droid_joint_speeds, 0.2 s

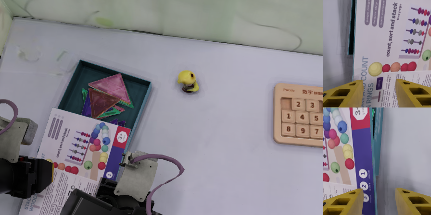R joints 73 95 53 -24 26 79, 172 89 60, 52 22 -82, -11 -94 -33, 34. L joints 30 63 31 -49 30 29, 192 246 60, 37 -36 -86, -10 -93 35, 34. Camera 56 -2 817, 35 4 -94, 11 -99 0

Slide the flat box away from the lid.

[0.00, 0.00, 0.00, 0.00, 0.00, -0.01, 0.67, -0.26, 0.08, 0.32, -0.11, -0.19, -0.21, 0.64]
